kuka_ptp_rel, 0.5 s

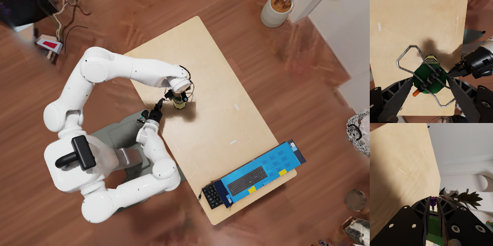R joints -5 -86 -48 -99 33 34 -45, 411 176 98, 63 70 -33, 26 21 94, 12. L joints -34 -72 53 -75 -62 32 -61, 497 138 232, 1 0 -100, -100 -9 -1, 70. Camera 388 -162 1407, 6 12 -99, 90 -43 0

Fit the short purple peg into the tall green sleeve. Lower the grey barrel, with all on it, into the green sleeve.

R: PTP_REL {A1 -1.41, A2 -0.94, A3 -1.38, A4 5.94, A5 -4.74, A6 -4.31, A7 -0.68}
R: GRIP(0.0)
L: PTP_REL {A1 0.87, A2 0.00, A3 -0.03, A4 0.02, A5 -0.06, A6 -0.01, A7 0.89}
L: GRIP(55.5)
